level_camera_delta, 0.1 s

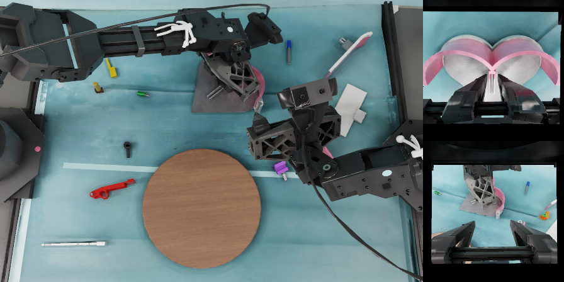R 143 639 239, -22 64 73, 96 1 28, 65. L 63 794 364, 0 100 0, 67 0 -75, 18. Camera 815, 4 96 27, 100 -4 0

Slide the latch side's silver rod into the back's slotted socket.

R500500500500500500496 L500498499500500500499
